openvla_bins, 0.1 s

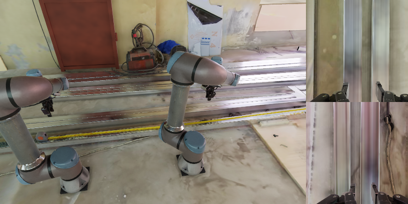R 416 -32 1431, 0 78 62, 15 61 -78, 30. L -699 75 1304, 0 79 62, -15 -61 78, 50. Camera 1003, 0 -78 -62

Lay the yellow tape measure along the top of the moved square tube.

128 128 128 128 128 128 87 128 128 128 128 128 128 146
